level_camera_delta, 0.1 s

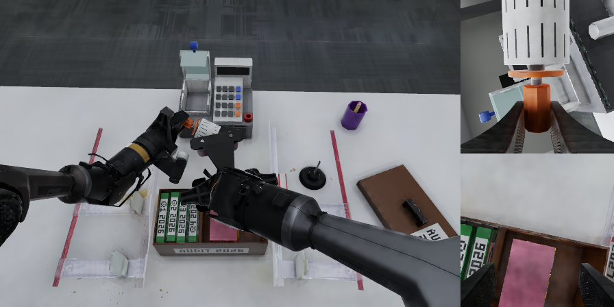R -7 544 265, -7 92 39, 98 -2 22, 65. L -108 557 440, 48 25 84, -34 94 -9, 19. Camera 692, 0 84 54, 100 0 0

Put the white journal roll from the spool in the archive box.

R500491524503474502501 L500500500500500500486
